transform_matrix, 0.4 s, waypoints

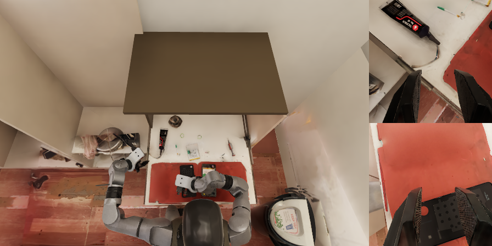R 191 71 85, 16 61 -78, 98 -21 3, 33. L 313 242 102, 44 -55 -71, -78 -63 1, 33. Camera 56 59 1055, 43 -1 -90, -1 -100 1
right matrix: 0.146 0.977 0.155 0.191 0.764 -0.211 0.610 0.071 0.629 0.029 -0.777 0.085; gripper: 0.033
left matrix: 0.448 -0.780 0.437 0.313 -0.551 -0.626 -0.552 0.242 0.704 0.007 -0.711 0.102; gripper: 0.033

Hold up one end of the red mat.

right matrix: 0.014 1.000 0.018 0.139 0.927 -0.020 0.375 0.171 0.375 0.011 -0.927 0.052; gripper: 0.034
left matrix: 0.449 -0.779 0.438 0.313 -0.550 -0.627 -0.551 0.242 0.704 0.007 -0.710 0.102; gripper: 0.032
